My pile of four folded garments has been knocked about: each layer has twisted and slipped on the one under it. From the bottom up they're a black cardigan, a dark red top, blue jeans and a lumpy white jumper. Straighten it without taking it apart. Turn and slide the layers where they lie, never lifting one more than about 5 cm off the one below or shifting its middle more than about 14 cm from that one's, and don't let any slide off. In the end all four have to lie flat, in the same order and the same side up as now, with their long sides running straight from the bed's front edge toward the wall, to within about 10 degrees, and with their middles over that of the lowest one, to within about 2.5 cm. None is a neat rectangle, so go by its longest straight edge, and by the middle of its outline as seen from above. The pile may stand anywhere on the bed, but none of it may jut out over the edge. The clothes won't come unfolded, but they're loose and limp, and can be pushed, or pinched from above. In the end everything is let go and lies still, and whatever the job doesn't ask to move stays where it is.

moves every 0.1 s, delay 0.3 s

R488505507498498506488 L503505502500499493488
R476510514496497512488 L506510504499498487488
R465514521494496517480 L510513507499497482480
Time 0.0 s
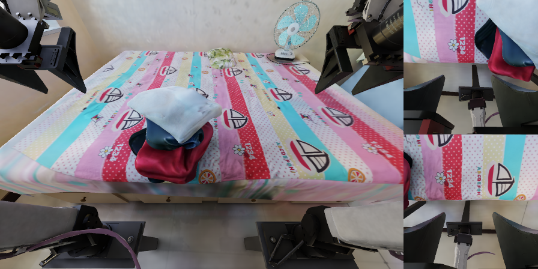C549 R582540320497587549600503500087 L420540323495589546600505499087

R458513523495496520487 L512513510500497479487
R464505518497497517493 L511509509502498482493
R464502518499498516487 L512508509502498482487
R462502522500497516487 L513509509502498482487
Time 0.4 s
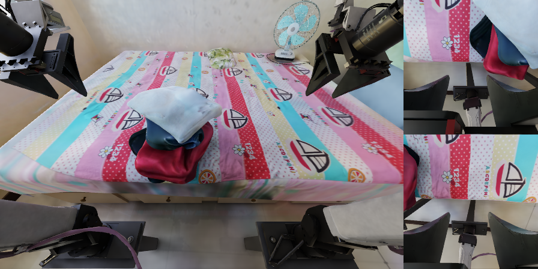C549 R575546325486590542599515502063 L421544323505590543600493503063

R463503521499497516492 L512508509502498483492
R461506522498497516487 L512509509501497483487
R459505523498498517487 L512509510502497483487
R459504522498498516493 L511509509501497483493
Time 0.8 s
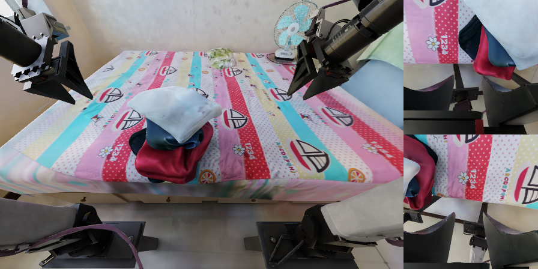C549 R565549330472589537596529504051 L424548325518589542597477506050

R459505522497498517487 L512509508501497482487
R458505523498497517487 L512509510502497482488
R458504523498497517492 L512509509502498482493
R457504522497497517487 L512509509501498482487
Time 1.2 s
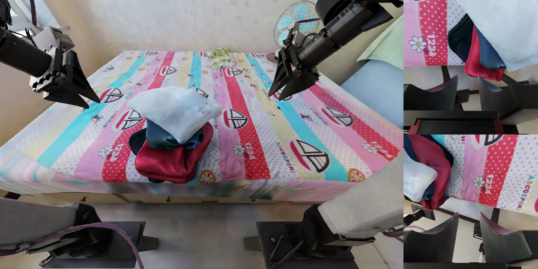C549 R554554337459586532591542504033 L427552327529586542593464510032

R457504522497497517487 L512508509501498482487
R458504521497497517493 L512508509501497482493
R458504521496497518487 L511508509501497481487
R457503522496497518487 L511508509501497481487
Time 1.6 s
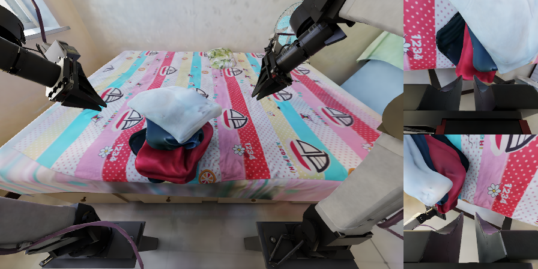C549 R542559344447580528584554505013 L430557330541581543586450513013

R459502520496497517500 L511507508501497482500
R458502519496496518500 L511506508501497481500
R458502520496496519500 L511506508501497480500
R462500518496496517500 L510505507501497481500
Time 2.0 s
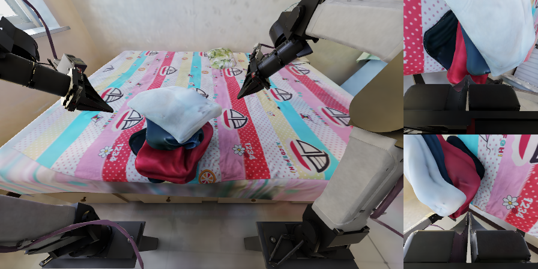C549 R531564352435573523575566504000 L433562332551574544577438516000

R463501516495496517500 L510504506501497481500
R465499515496496517500 L509502506501497482500
R468498513496496516500 L508502506501498483500
R475496509496497513500 L506500505500498485500
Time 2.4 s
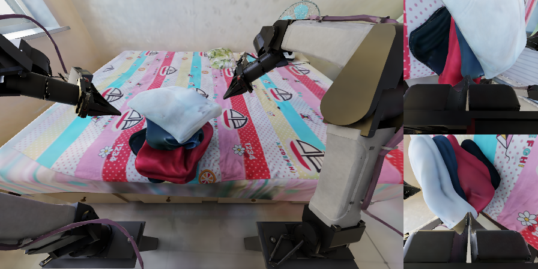C549 R520568358425564518565576502000 L436566334560566545565427519000

R479494508497497512500 L505498504501498487500
R481493507498497511500 L504497504502498488500
R482494507499497511500 L503497503501499489500
R483495505498497510500 L503496502501499490500
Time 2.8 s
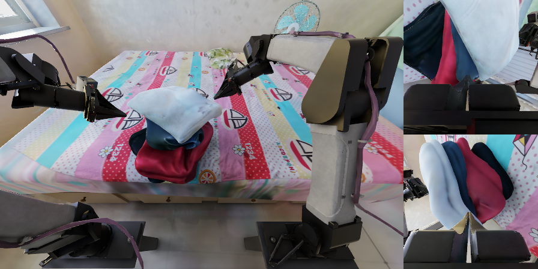C549 R513570362418556514556583500000 L438568336567559546556420522000

R485495504498497509500 L502497503502499491500
R486495504499497508500 L501497503502499491500
R486495504499497508500 L501497502501499491500
R486495504499497507500 L501497502501499492500
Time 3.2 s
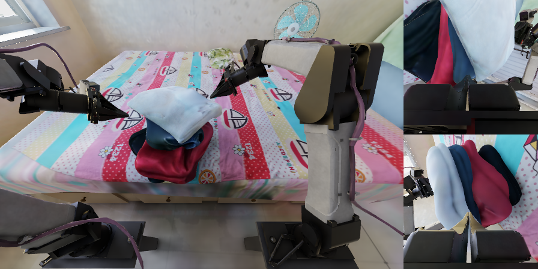C549 R509571364414550512550587498000 L439569336570554547550416523000

R489495503500497506500 L501496502502499493500
R492494502501498505500 L500495502502500495500
R494493501501498504500 L499495501502500496500
R494494500501498504500 L499495501502500496500
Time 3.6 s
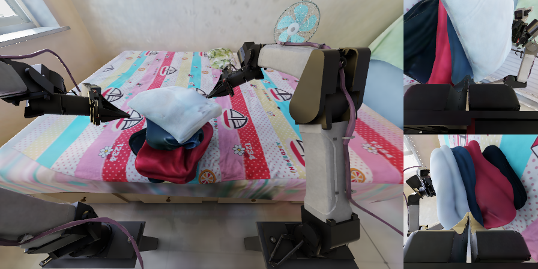C549 R507571365412547510547588497000 L440570337572551547545414524000

R495494500501498503500 L499495501502500496500
R495494499501498503500 L499496501502500497500
R495495500501498503500 L499497501
R497497500
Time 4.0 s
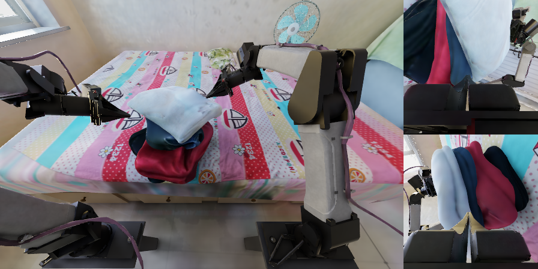C549 R506571366411545510545589498000 L440569337573549548543413524000

R498499501
hold
hold
hold
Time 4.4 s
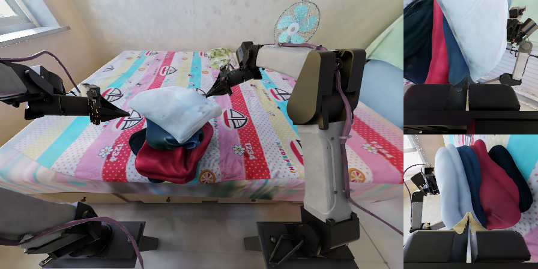C549 R505569366410543509543590499000 L440568337574547548541412523000

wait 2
R493501489 L509502510
R485501478 L518503520
R482500469497500499500 L522504517497500499500
R483488469 L523506510493499498500
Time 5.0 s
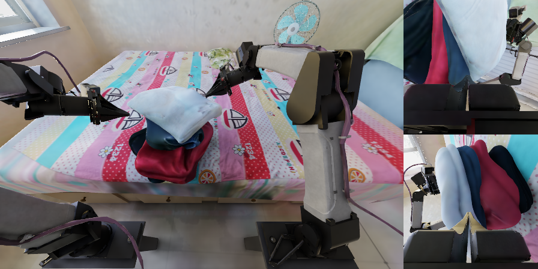C549 R505570367410542510542591502000 L439568339573546550542412520000

R490481474 L515506508493498499500
R496483475501503498500 L510505508493498500500
R500487476500503498500 L506505508494501500500
R500488476 L503503509497503501500
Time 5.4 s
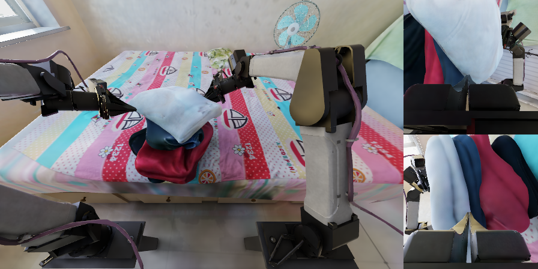C549 R498573359409541507542591500000 L444568344574544551541411518000

R499488471 L501501512499504503500
R498488466 L501500514501505504500
R496488462 L501500516502506505500
R495488461 L502500516503507504500
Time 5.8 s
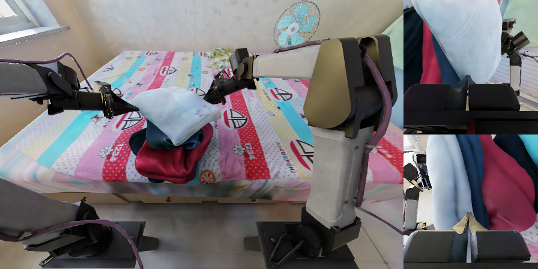C549 R498573354410543510543590498000 L445569346576545547538411524000

R494489464 L504499514503507504500
R494490468 L505499512503507504500
R495491473 L506498510504507504500
R497491479 L507498507504506503500
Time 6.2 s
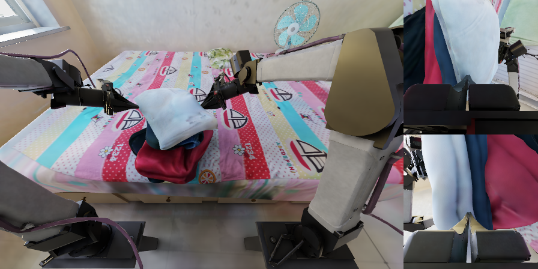C549 R497572345410543509543590499000 L443570350577546544540411523000

R498491482 L509498506503505503500
R498491483 L509498506502505503500
R498491482 L509497506502505502500
R498492482 L509497506502505502500
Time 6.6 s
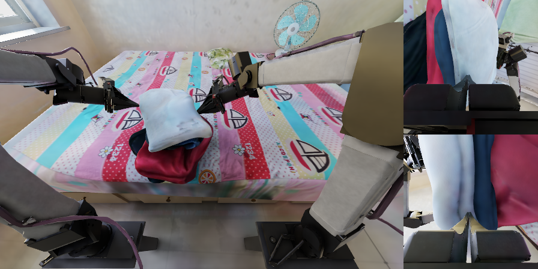C549 R495572340410543508543590498000 L443570352578546542541411521000

R498492482 L509497506502505502500
R498492483 L510497505502505502500
R499492486 L510497504502505502500
R501492489 L509497503502504502500
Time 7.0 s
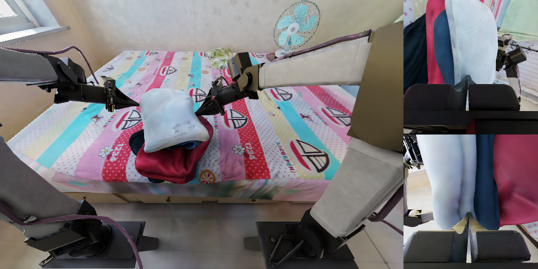C549 R494572337410543508543590498000 L443570353579546541542411520000

R501492491 L509497502501504502500
R501492491 L509497502501504502500
R502492491 L509497502502504502500
R502491491 L509498501502503501500
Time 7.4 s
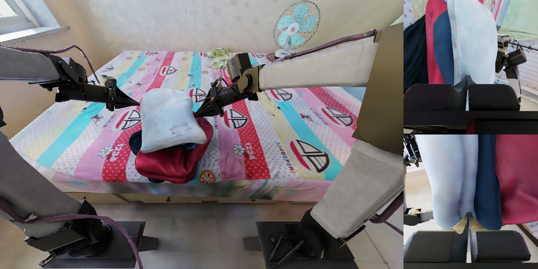C549 R494572336410543508543590498000 L443570354579546540542411519000

R501492493 L507498500
R500494496 L504498500
R499497498 L503498500
L502498500
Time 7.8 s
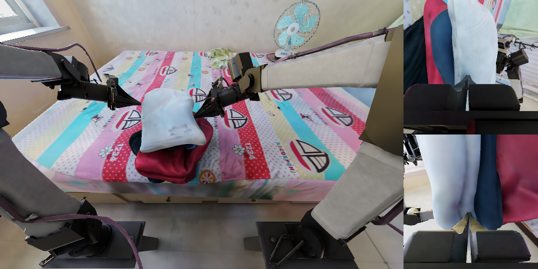C549 R494570334410543509543590499000 L444570354579547539544412517000

L502498500
L502498500
L502498500
L502498499
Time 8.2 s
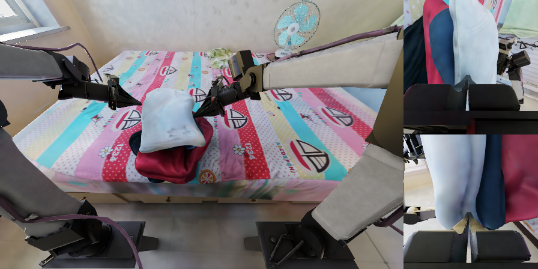C549 R494570334410543509543590499000 L445570354579548539545412517000

L502498499
L501498499
L501498499
L501498499
L501498499
R509502505 L493500495
R517504510 L485502491
R521509520 L480507486
R522511528503500501500 L474512486503499502500
R517513527503499501500 L473515490503498504500
R513521523 L476520489501497504500
R510523521 L480523488500497504500
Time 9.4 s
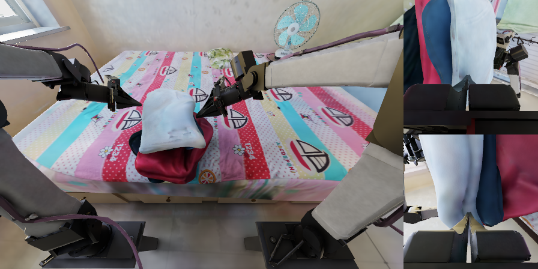C549 R498569336410543510543590498000 L445568350582544535541410516000

R510522522 L481524487498497504500
R510521520 L481521488499496504500
R509517517 L482517491499496504500
R508517514 L484517492499496504500
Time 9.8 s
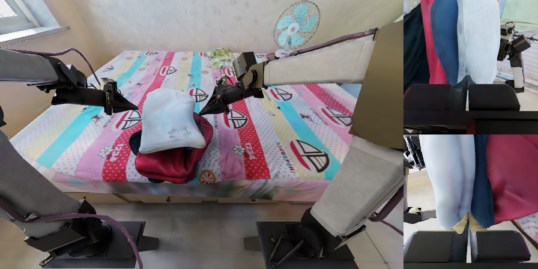C549 R499573340410543509543590499000 L443571348583544535541410514000

R507517513 L484515495500496505500
R506519513 L485517494500496504500
R506520514 L485517494500496504500
R506521514 L486517493500496504500
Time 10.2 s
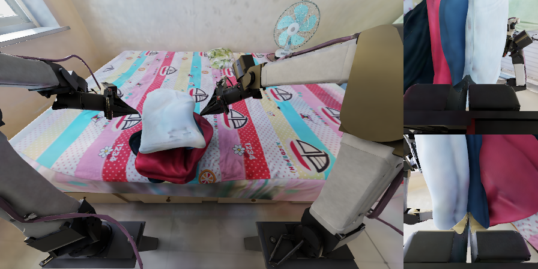C549 R500575342410543508543590499000 L443574346583544535541410515000

R506519513 L485513495500496505500
R507516512 L485510495500496505500
R507514511 L484508496500496505500
R507513511 L484508496500496505500
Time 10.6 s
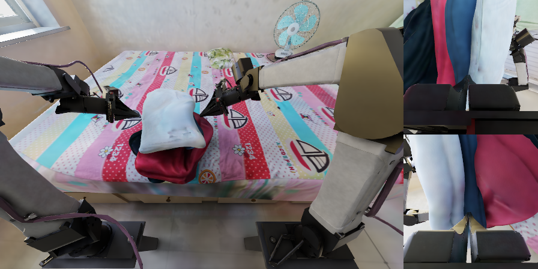C549 R499577343410543508543590499000 L443577345583544535541410515000

R507513510 L484508497500496505500
R507513510 L484508497500496505500
R506511508 L487507497500497505500
R503505505 L492505497500498504500
R501500503 L496503498500499503500
